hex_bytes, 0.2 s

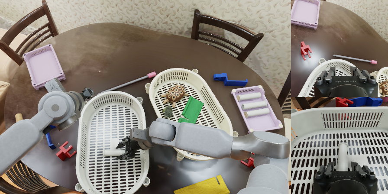R -129 1007 328, -65 76 -2, -3 0 100, 46. L -232 778 495, 4 76 65, 84 -38 39, 39. Camera 1026, 0 85 53, 100 0 0

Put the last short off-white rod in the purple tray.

8087F680580C7FF8049578008008008008008009C4
